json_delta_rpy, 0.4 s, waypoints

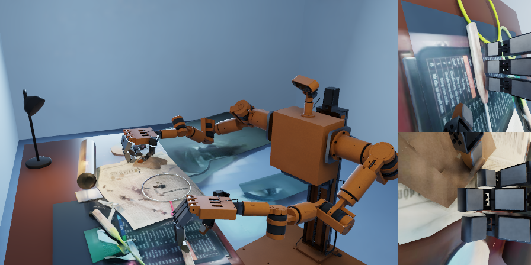R 648 -584 20, 0 4 -100, -47 88 3, 0, tips -137 -63 120, -123 -82 108, -69 -80 93, -51 -106 82. L 812 157 50, 2 -1 -100, 96 28 1, 57, tips -134 57 131, -152 123 126, -127 149 125, -100 173 117. Base. Head -17 35. Camera 1507 1077 858, -57 -75 -34, -79 61 0

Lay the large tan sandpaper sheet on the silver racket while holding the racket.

{"right": {"position": {"x": -4.2, "y": 2.7, "z": 29.0}, "rotation": {"roll": -0.1, "pitch": 0.6, "yaw": -0.1}, "thumb": {"thumb_x": 0.0, "thumb_y": 0.3, "thumb_z": 0.3}, "index": {"index_x": -0.1, "index_y": -0.1, "index_z": 0.0}}, "left": {"thumb": {"thumb_x": 0.0, "thumb_y": -0.2, "thumb_z": 0.1}, "index": {"index_x": 0.3, "index_y": -0.2, "index_z": 0.6}, "middle": {"middle_x": 0.3, "middle_y": -0.1, "middle_z": 0.8}, "ring": {"ring_x": -0.6, "ring_y": 0.6, "ring_z": -0.1}}, "base": {"forward": -0.3, "left": -0.1, "turn_left": 0.0}, "head": {"pan": 0.1, "tilt": 0.0}}
